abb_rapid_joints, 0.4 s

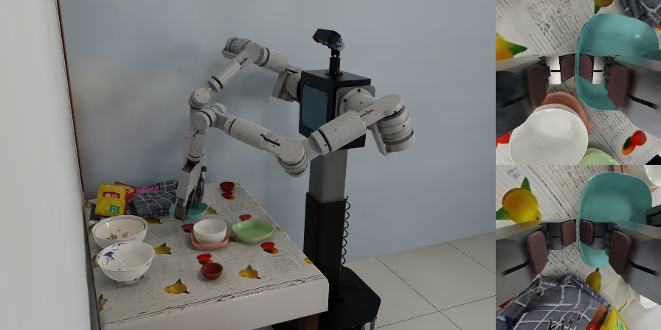R joints 21 110 91 52 -146 -46 35, 598 -46 59, 15 38 -91, 60 70 39, 15. L joints -152 -99 142 -56 -48 85 -17, 675 54 63, 13 -30 -94, -58 -80 17, 16. Camera 993 1673 881, -32 -88 -34, -94 35 0
T_ROB_R: MoveAbsJ [20.9,110.2,91.0,52.2,-145.9,-46.1,35.4], vmax, fine, tool0;
T_ROB_R: g_MoveTo 15.0;
T_ROB_L: MoveAbsJ [-152.1,-98.7,141.9,-55.7,-48.1,85.3,-16.7], vmax, fine, tool0;
T_ROB_L: g_MoveTo 15.5;

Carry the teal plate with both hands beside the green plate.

T_ROB_R: MoveAbsJ [30.1,110.5,94.9,64.2,-145.5,-42.5,34.7], vmax, fine, tool0;
T_ROB_R: g_MoveTo 14.6;
T_ROB_L: MoveAbsJ [-149.6,-95.5,143.2,-70.7,-48.5,92.0,-24.1], vmax, fine, tool0;
T_ROB_L: g_MoveTo 14.9;
